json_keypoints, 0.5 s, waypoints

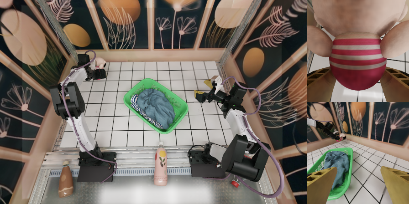R 329 -270 234, 69 69 -20, 70 -72 -6, 92. L 534 377 100, 56 2 -83, 13 -99 7, 79. Camera -111 -2 849, 50 -1 -87, -2 -100 0
{"right": {"points": [245.9, -352.8, 258.0, 290.0, -229.5, 237.4, 368.3, -309.9, 231.0]}, "left": {"points": [467.4, 374.6, 200.2, 540.7, 327.6, 103.9, 527.5, 425.5, 97.0]}}

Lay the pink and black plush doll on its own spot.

{"right": {"points": [241.4, -353.1, 249.7, 282.4, -228.4, 230.9, 362.1, -307.5, 219.0]}, "left": {"points": [462.6, 382.4, 137.1, 525.4, 364.2, 32.4, 515.4, 421.5, 32.5]}}
